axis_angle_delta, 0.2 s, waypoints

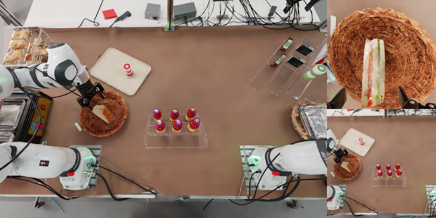R 300 -100 139, -34 -11 -93, 84 -48 -25, 88. Camera 2 -492 932, 32 2 -95, 1 -100 -2

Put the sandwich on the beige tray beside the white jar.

position: -0.7 -0.3 -2.0; rotation: -0.59 -0.69 -0.42 0.3
